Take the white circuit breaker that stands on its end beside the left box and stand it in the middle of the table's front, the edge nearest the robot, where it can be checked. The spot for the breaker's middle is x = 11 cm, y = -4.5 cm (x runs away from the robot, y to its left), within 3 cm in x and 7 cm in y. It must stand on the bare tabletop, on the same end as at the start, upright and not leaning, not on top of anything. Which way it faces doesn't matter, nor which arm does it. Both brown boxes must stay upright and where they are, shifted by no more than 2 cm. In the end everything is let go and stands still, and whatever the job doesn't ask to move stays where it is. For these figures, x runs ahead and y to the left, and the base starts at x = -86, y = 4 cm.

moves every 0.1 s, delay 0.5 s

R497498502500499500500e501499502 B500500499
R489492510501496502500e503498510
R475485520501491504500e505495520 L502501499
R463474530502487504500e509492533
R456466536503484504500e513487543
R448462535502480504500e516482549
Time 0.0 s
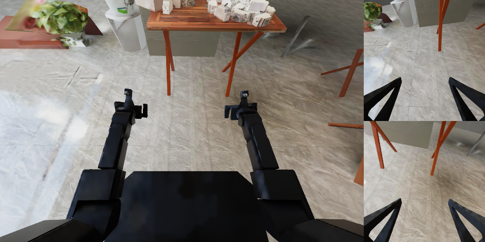C560 R574630352507554584599485502099e582605237 L441629352494555583599512500099e434605235

R442459532501476503500e517476554
R441455529501474500500e518469558
R444453523500473498500e519462561
R448453516499472496500e520454561
R456456509499473494500e520447558
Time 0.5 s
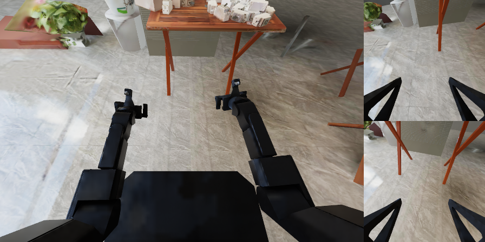C560 R552617365480550584597496526099e585600251 L441629352494555583599512500099e434605235

R467459503498474491500e520440554
R480463499497475488500e520434549
R493464498496478487500e519429543
R507465498496481486500e518426535
R518466498496484485500e518424527
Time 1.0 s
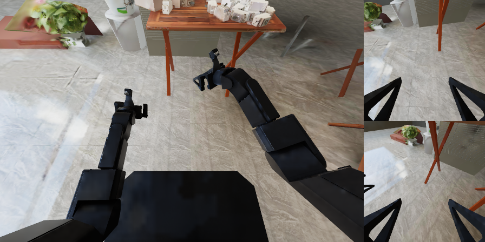C560 R519593372440549563572498570099e593581278 L441629352494555583599512500099e434605235

R529466499496487485500e517424519
R537464501496490486500e516425511
R543461503496494488500e515429504
R546460504497497489500e514433498
R547460503497498491500e513438492
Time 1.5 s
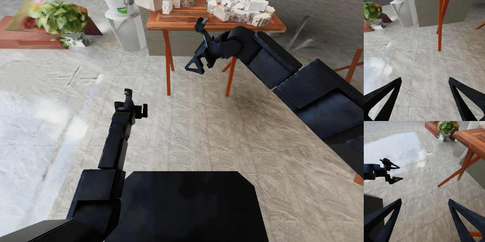C560 R511573367429564529535496594099e600549298 L441629352494555583599512500099e434605235

R547460502498500492500e512444489
R546461503499502493500e511451486
R541463501499502496500e511459485
R536468501500503497500e509466486
R531474501500503498500e508473487
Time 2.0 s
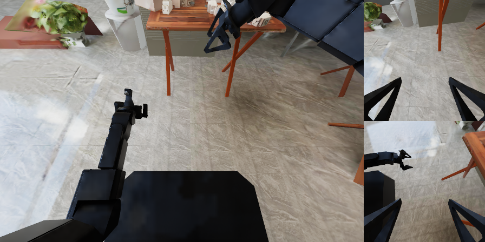C560 R526553364437577511518500598099e606516302 L441629352494555583599512500099e434605235

R525480500e506481489
R518488502e504489493
R511494502e503495496
R508498502
R506498502
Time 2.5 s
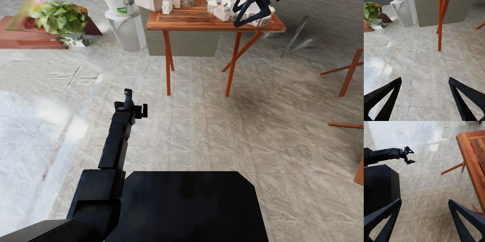C560 R541536362441580509517501598099e610497297 L441629352494555583599512500099e434605235

R506497502
R506498502
R506498502
R505498502
R504498501
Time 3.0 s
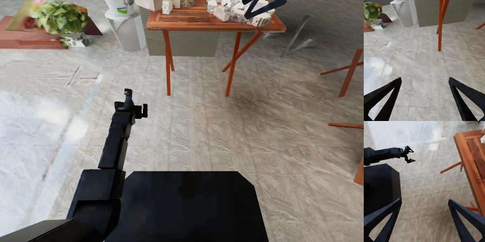C560 R545533363442581510518501598099e611493295 L441629352494555583599512500099e434605235

R502499500
hold
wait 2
B505500501
B510500502
B515500502
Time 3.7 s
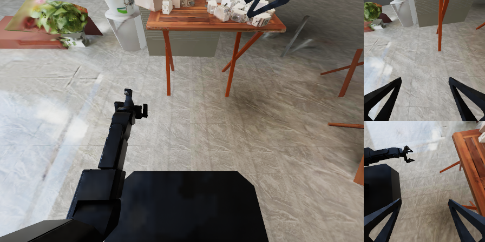C560 R546533363442581511520501598099e611493295 L441629352494555583599512500099e434605235

B518500502
B520500503
B520501503
B520501503
B520501503
B520501503
B520501503
B520501504
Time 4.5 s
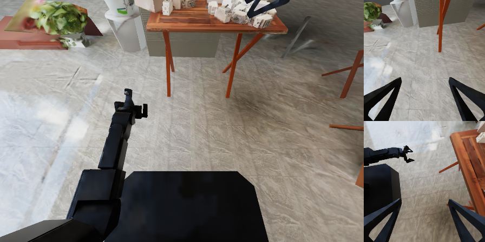C560 R546533363442581511520501598099e611493295 L441629352494555583599512500099e434605235

B521501504
B521501503
B521502503
B520502503
B520502503
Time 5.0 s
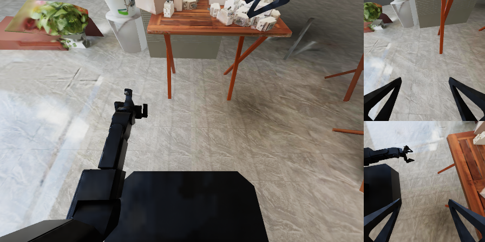C560 R546533363442581511520501598099e611493295 L441629352494555583599512500099e434605235

B520502504
B520501504
B520501503
B520501503
B520502503
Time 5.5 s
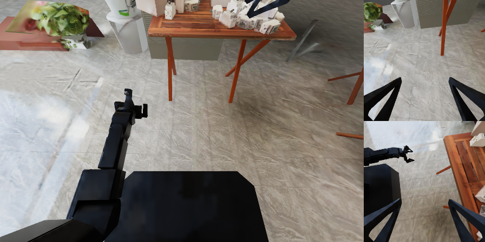C560 R546533363442581511520501598099e612493295 L441629352494555583599512500099e434605235

B520502503
B520502503
B521502503
B521502503
B521502503
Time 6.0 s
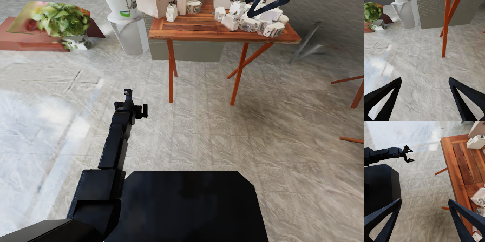C560 R546533363442581511520501598099e611493295 L441629352494555583599512500099e434605235

B520502504
B520501504
B520501503
B520501503
B520501503
